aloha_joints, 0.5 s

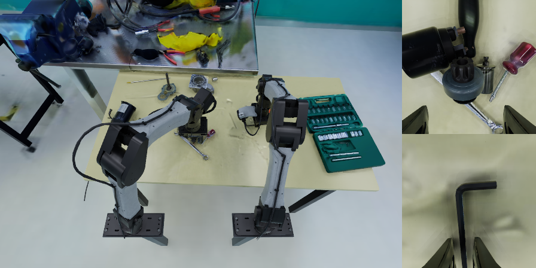R joints -5 132 104 -63 -1 -101, 435 -267 15, -2 2 -100, 99 10 -2, 18. L joints -35 107 82 -51 -9 -34, 343 19 98, 28 0 -96, -1 -100 0, 62. Camera -119 -14 845, 51 0 -86, 0 -100 -1
[-0.617, 1.865, 1.432, -0.898, -0.159, -0.593, 0.63, -0.095, 2.312, 1.811, -1.092, -0.014, -1.763, 0.18]

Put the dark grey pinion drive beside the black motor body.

[-0.593, 1.976, 1.363, -0.746, -0.153, -0.570, 0.64, -0.097, 2.262, 2.033, -1.349, -0.014, -1.764, 0.19]
